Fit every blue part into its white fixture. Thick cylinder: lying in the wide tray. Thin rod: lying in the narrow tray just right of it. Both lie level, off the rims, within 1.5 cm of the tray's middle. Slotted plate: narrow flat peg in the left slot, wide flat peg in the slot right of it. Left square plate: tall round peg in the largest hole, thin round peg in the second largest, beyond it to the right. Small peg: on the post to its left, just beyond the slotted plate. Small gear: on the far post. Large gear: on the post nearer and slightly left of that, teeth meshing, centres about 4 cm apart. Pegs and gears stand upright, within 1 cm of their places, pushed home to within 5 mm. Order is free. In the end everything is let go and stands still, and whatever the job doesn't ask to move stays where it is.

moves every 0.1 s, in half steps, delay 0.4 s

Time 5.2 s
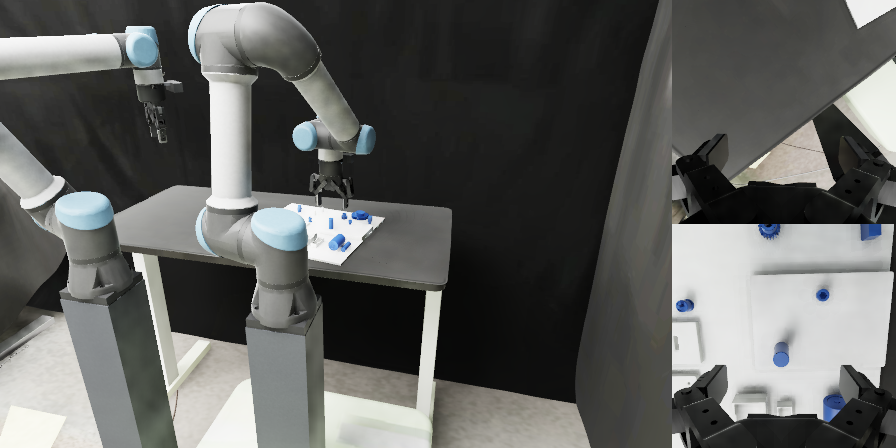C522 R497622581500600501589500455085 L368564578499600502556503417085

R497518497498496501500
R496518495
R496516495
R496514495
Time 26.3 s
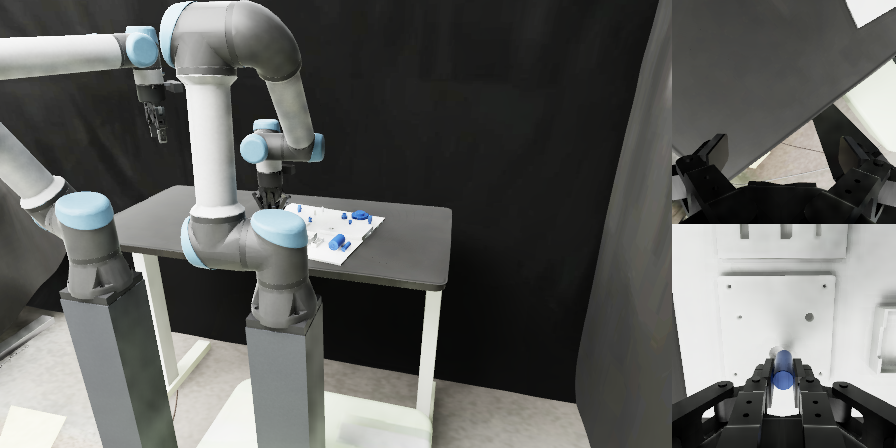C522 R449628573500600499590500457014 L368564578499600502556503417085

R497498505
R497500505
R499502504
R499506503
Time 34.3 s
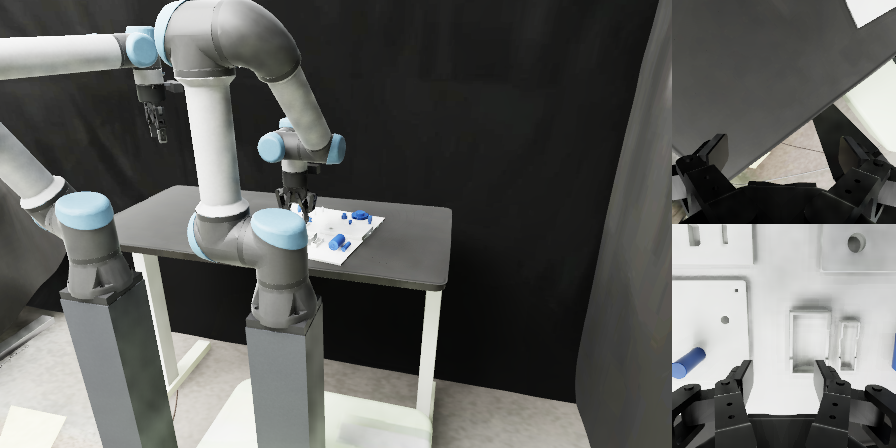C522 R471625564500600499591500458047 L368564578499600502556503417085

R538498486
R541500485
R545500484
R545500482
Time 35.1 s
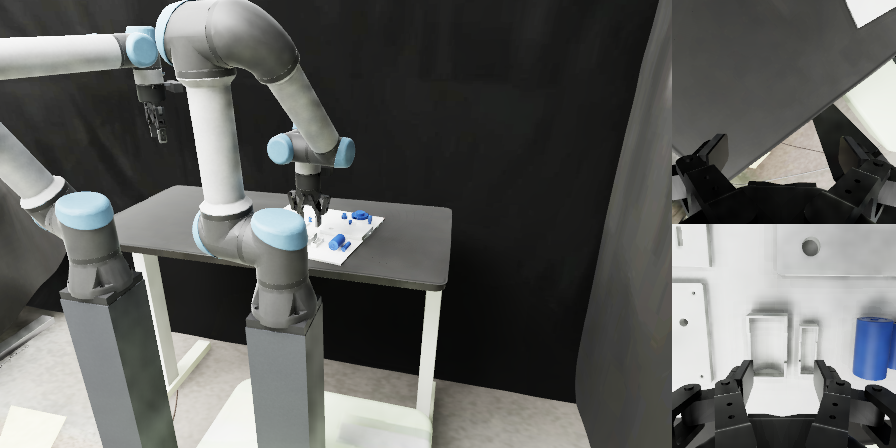C522 R482626560500600499591500458047 L368564578499600502556503417085

R536500487
R536502487
R536502487
R536502487
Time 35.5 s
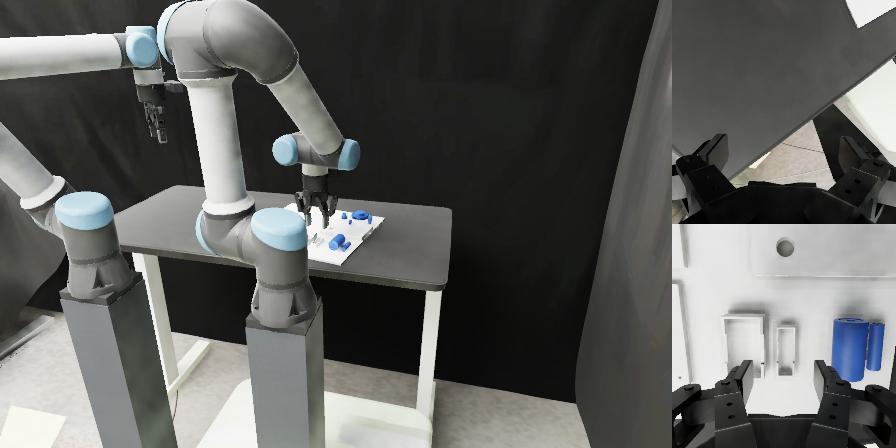C522 R486626558500600499591500458047 L368564578499600502556503417085

R534502487
R532502488
R531502490
R529502491
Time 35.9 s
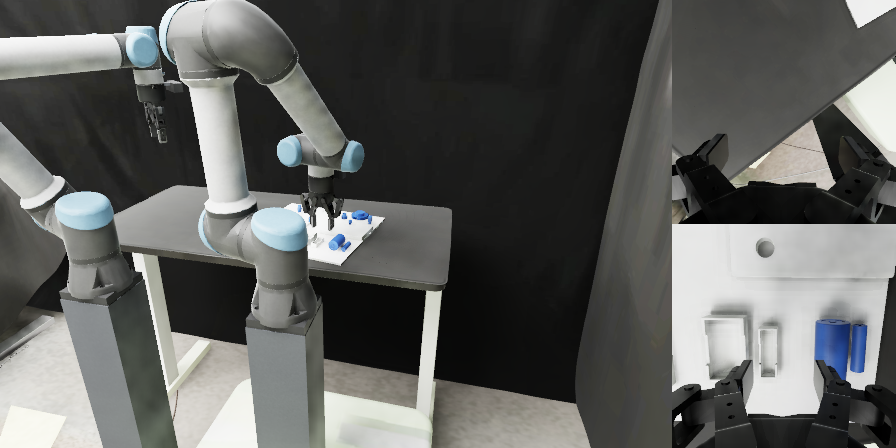C522 R490627556500600499591500458047 L368564578499600502556503417085

R525500492
R521502493
R518502492
R517504493
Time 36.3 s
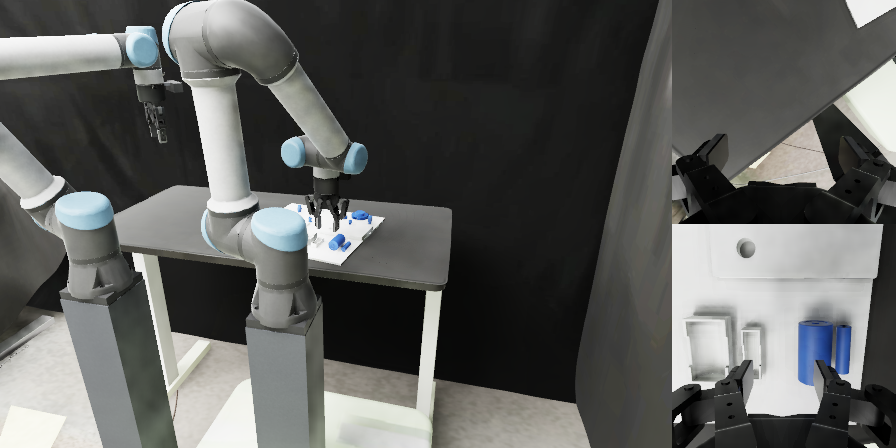C522 R494627555500600500591500458047 L368564578499600502556503417085

R515504493
R515504495
R513504496
R511504496
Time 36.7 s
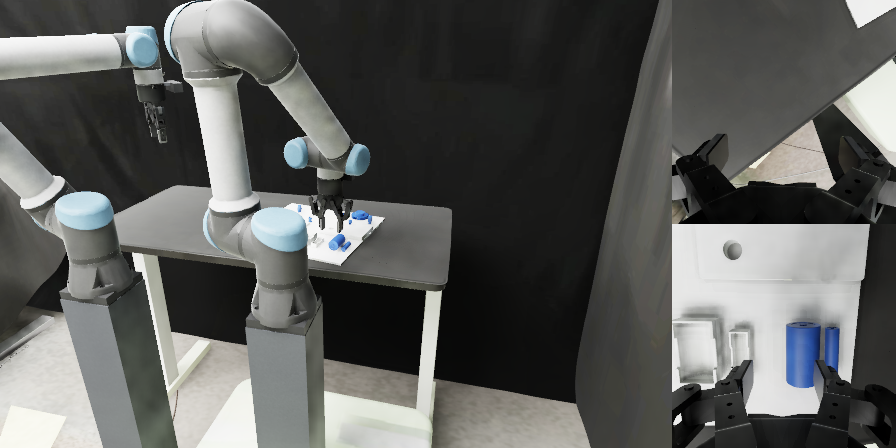C522 R497628554500600500591500458047 L368564578499600502556503417085

R511504496
R509502495
R509502495
R507504496
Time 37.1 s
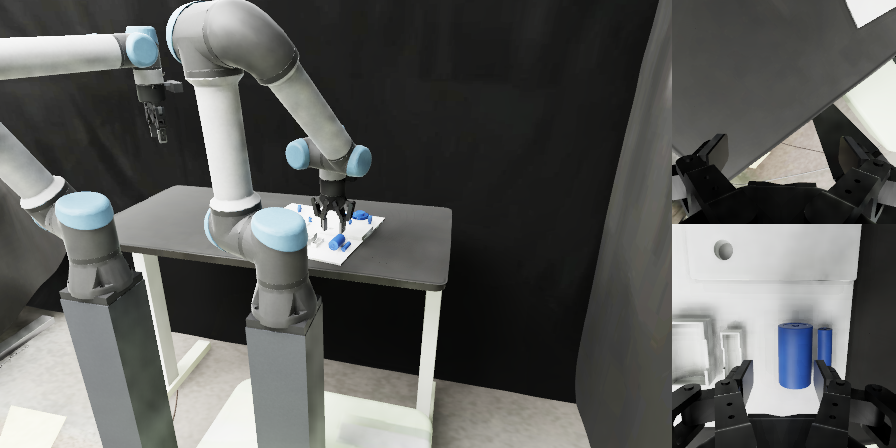C522 R498628554500600500591500458047 L368564578499600502556503417085

R508504498
R506504498
R506506498
R506504498
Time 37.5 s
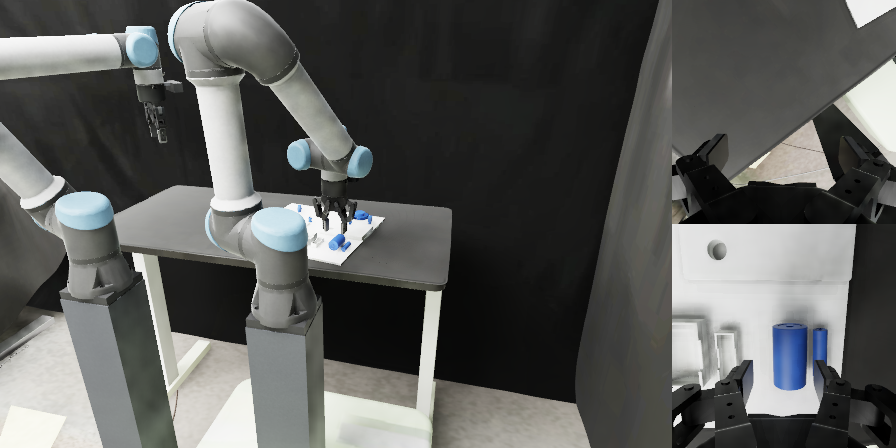C522 R499629553500600500591500458047 L368564578499600502556503417085

R504506499
R504506499
R502508499
R502508499
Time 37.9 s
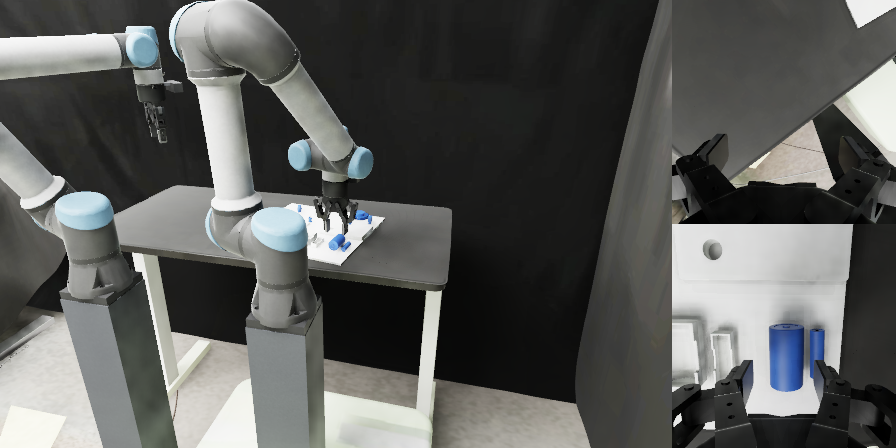C522 R500629553500600500591500458047 L368564578499600502556503417085

R500506500
hold
hold
hold
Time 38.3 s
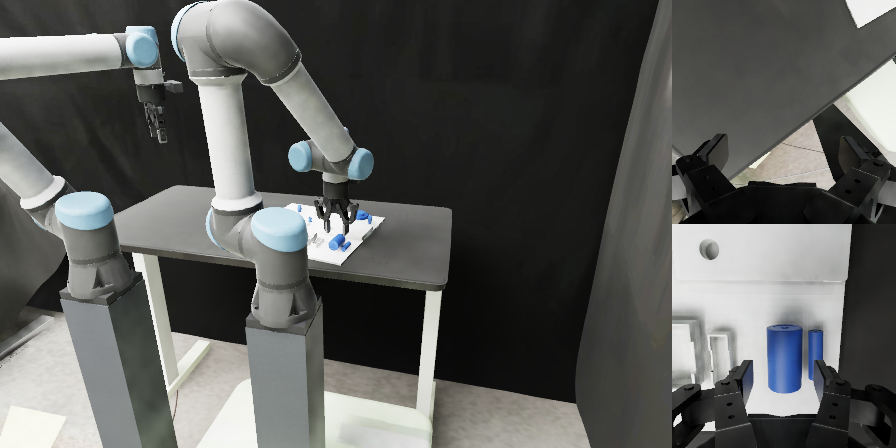C522 R500630553500600500591500458047 L368564578499600502556503417085

hold
R502504499500498500500
R502510499
R502510499
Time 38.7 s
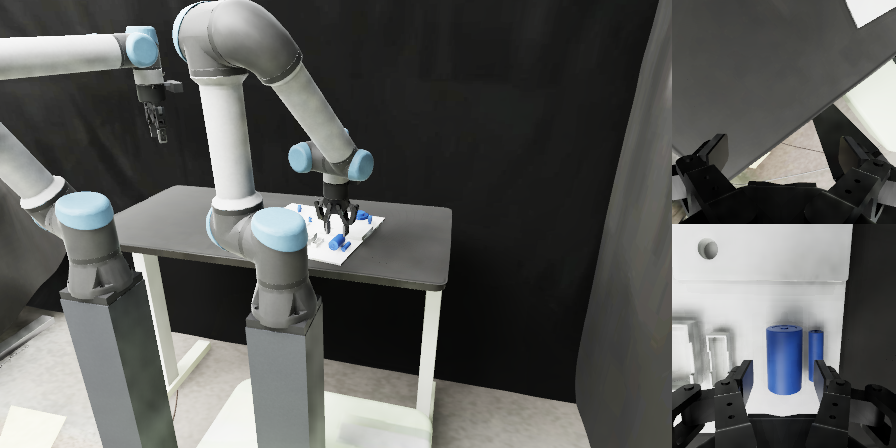C522 R500630553500600500591500459047 L368564578499600502556503417085

R502514499
R502514499
R500514500
R500514500
R500512500
R500512500
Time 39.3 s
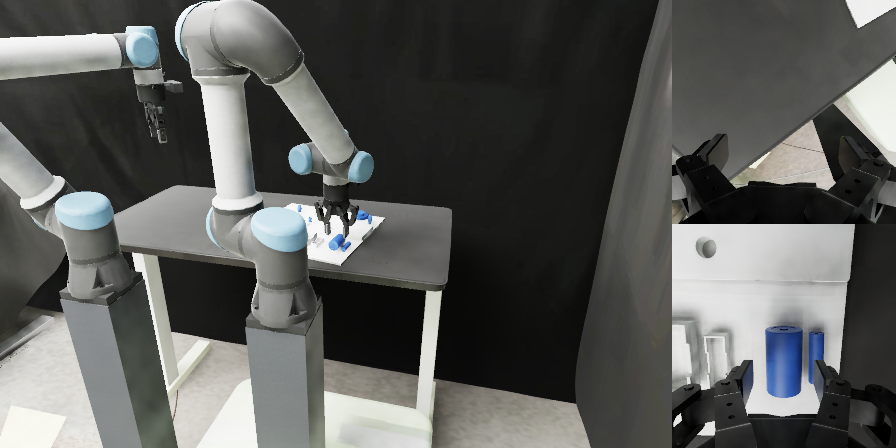C522 R500632553500600500591500459047 L368564578499600502556503417085

R500510500
R500510500
R500508500
R500508500
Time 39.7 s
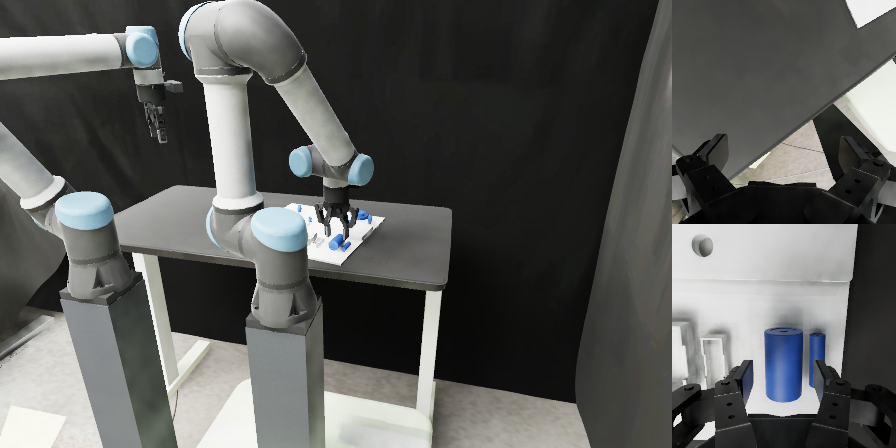C522 R500634553500600500591500459047 L368564578499600502556503417085

R500508500
R500508500
R500508500
R500508500
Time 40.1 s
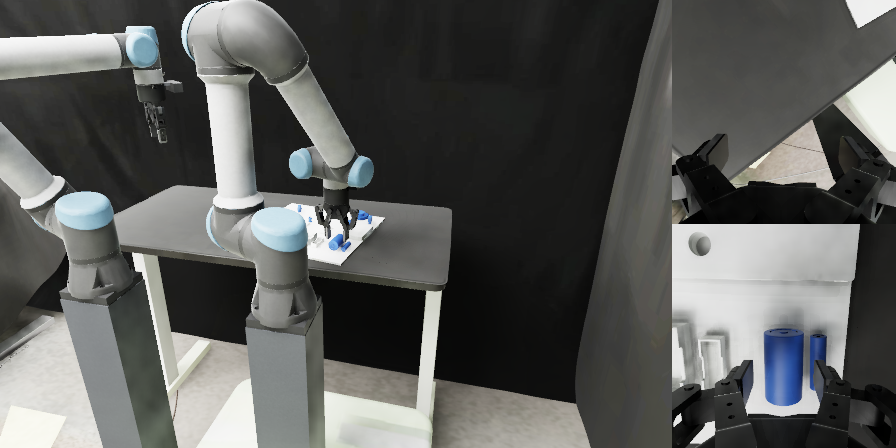C522 R500635553500600500591500459047 L368564578499600502556503417085

R500508500
R500508500
R500504500
hold
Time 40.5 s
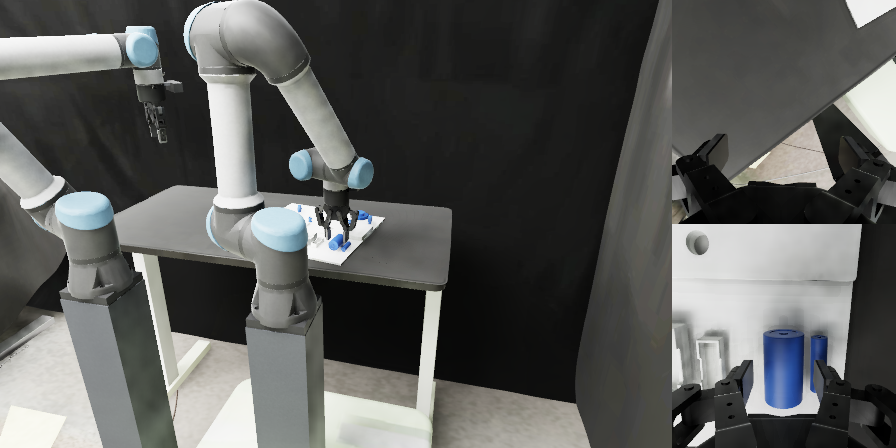C522 R500636553500600500591500459047 L368564578499600502556503417085

hold
hold
R500500500500500500460
R500500500500500500460
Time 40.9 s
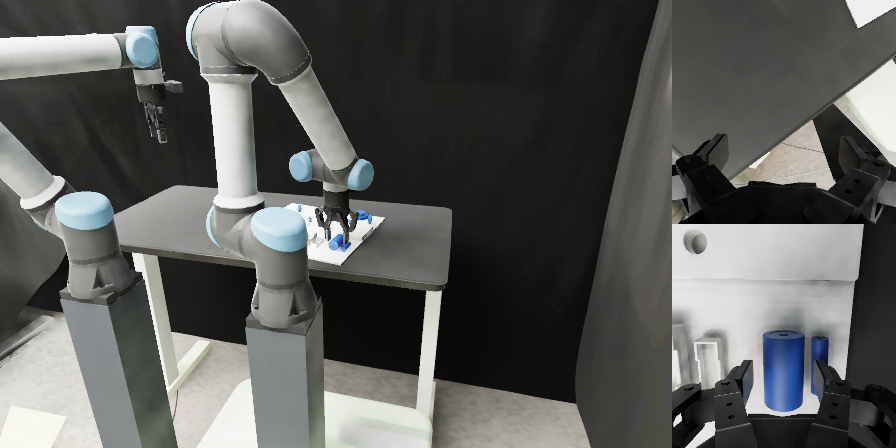C522 R500636553500600500591500459047 L368564578499600502556503417085

R500500500500500500460
hold
R500500500500500500468
R499494498500500500469
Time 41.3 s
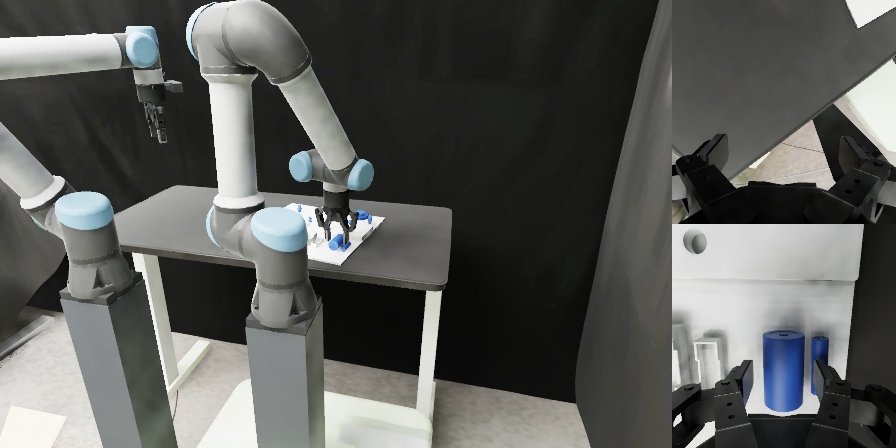C522 R500636553500600500591500459039 L368564578499600502556503417085

R500494500500500500470
R500494500500500500470
R500494500
R502494499
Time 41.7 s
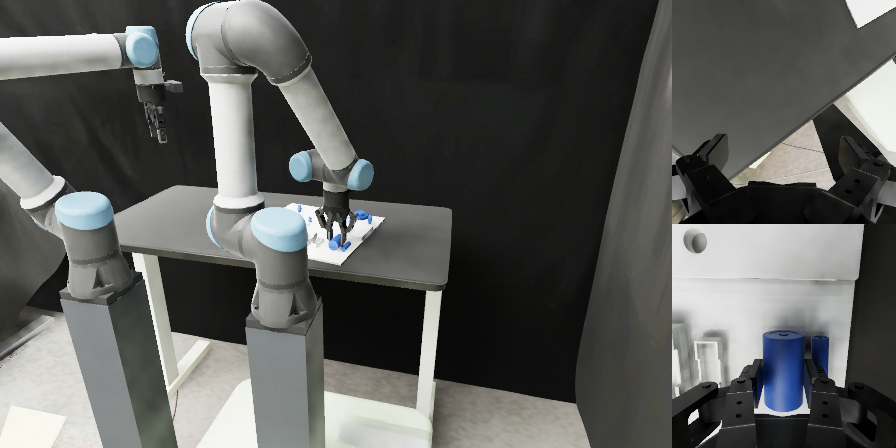C522 R500636553500600500591500459030 L368564578499600502556503417085

R503496501
R503496501
R503496501
hold
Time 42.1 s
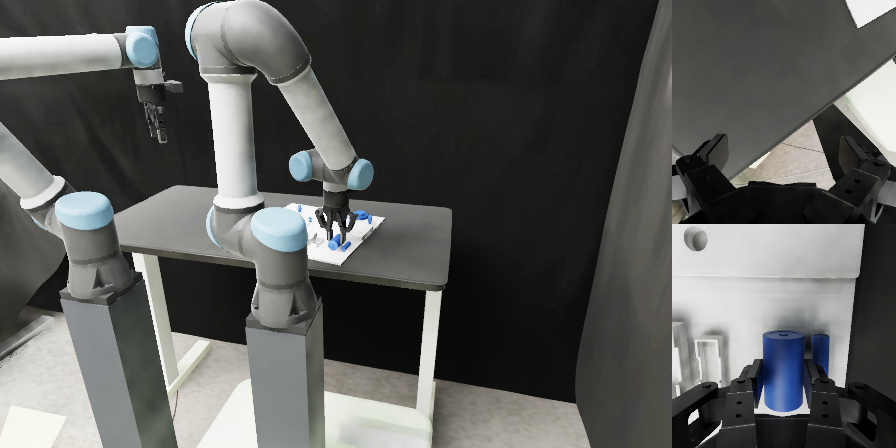C522 R500636552500600499591500459030 L368564578499600502556503417085

hold
hold
hold
hold
hold
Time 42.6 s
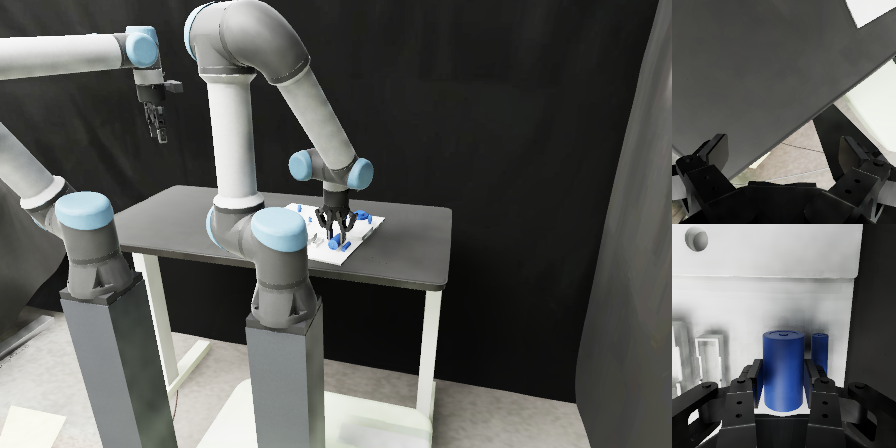C522 R500635552500600500591500459030 L368564578499600502556503417085

R498492501
R498484501
R493478504
R489476506
R480474510
R471474513
R471478513
R465480515
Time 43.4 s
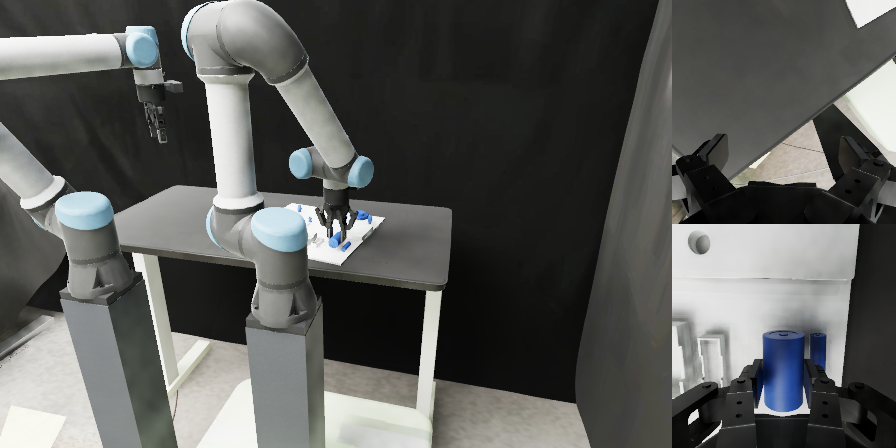C522 R500633553500600500591500459030 L368564578499600502556503417085

R463482516
R460484519
R456484520
R463488516
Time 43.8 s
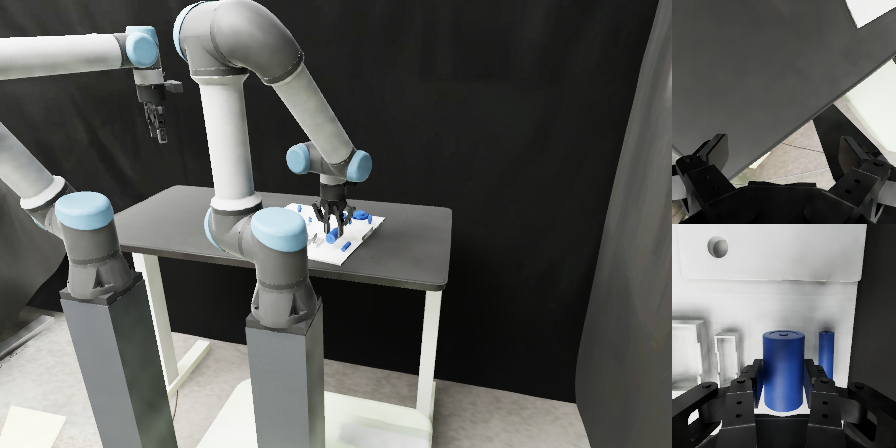C522 R497631554500600500591500459030 L368564578499600502556503417085

R463488516
R461490516
R460490519
R456490520
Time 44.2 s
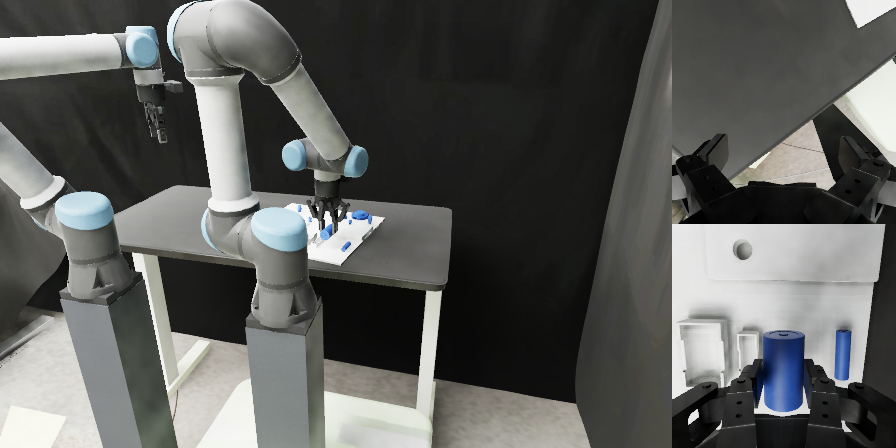C522 R493629556500600500591500459030 L368564578499600502556503417085

R456492520
R463494516
R465496515
R466498513
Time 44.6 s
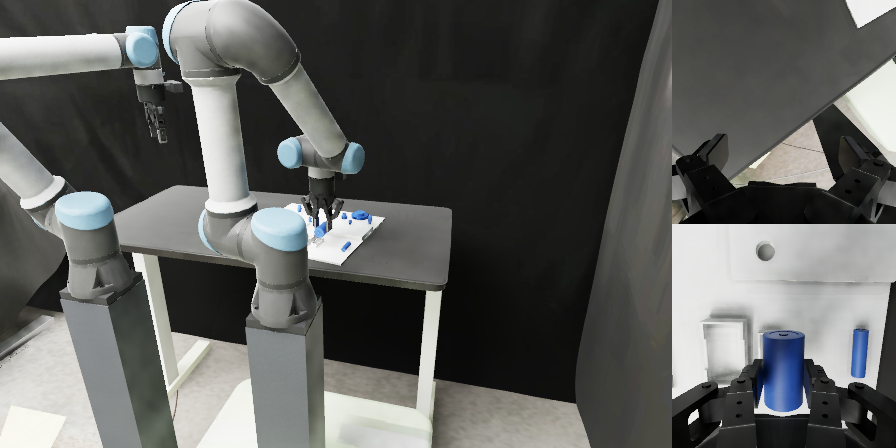C522 R489627558500600500591500459030 L368564578499600502556503417085

R468500512
R470502512
R472502511
R474502510
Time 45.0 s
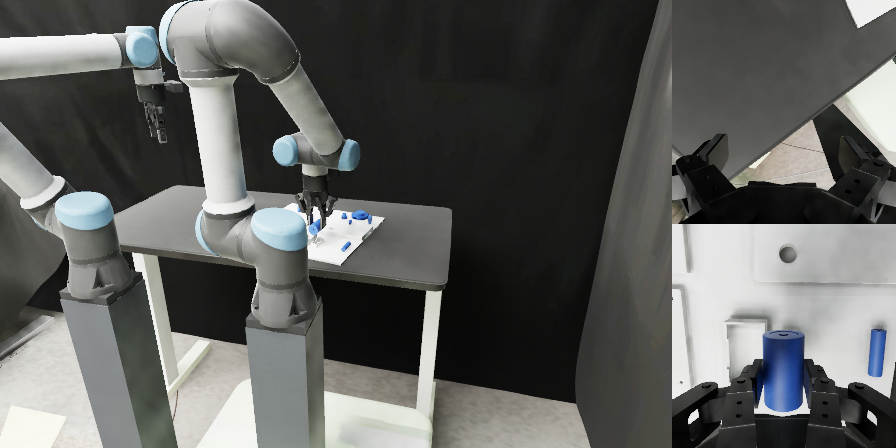C522 R484626560500600500591500459030 L368564578499600502556503417085

R478502509
R480504509
R481504506
R481506506
